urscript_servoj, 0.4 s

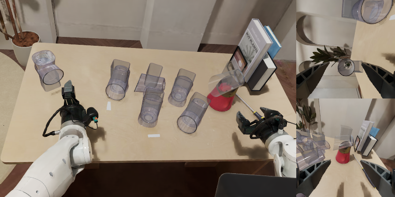R joints -97 -69 98 -114 6 37 15, 521 -264 168, 92 12 -37, 20 -96 18, 85. L joints 79 -40 -52 -89 20 31 22, 559 369 122, 97 23 -11, -8 -13 -99, 82. Camera -27 188 851, 63 -10 -77, 2 -99 14
servoj([-1.6934, -1.2118, 1.7051, -1.9912, 0.1038, 0.6424, 0.2624]) # right
rq_move(0) # right
servoj([1.3864, -0.6906, -0.9005, -1.5575, 0.3525, 0.5408, 0.3870]) # left
rq_move(10) # left

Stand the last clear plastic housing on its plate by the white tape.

servoj([1.3989, -0.8087, -1.0243, -1.4302, 0.1654, 0.4029, 0.4373]) # left
rq_move(7) # left
